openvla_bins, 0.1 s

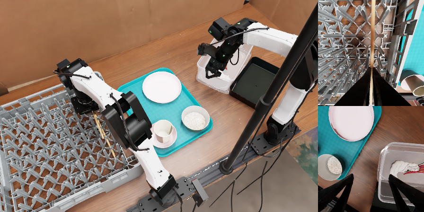R 224 -153 1032, -24 45 86, 44 -74 51, 72. L -254 22 923, -2 50 86, 89 -38 24, 6. Camera 941, 0 -54 -84

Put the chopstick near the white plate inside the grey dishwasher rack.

123 133 125 128 126 127 210 120 136 128 127 127 126 0
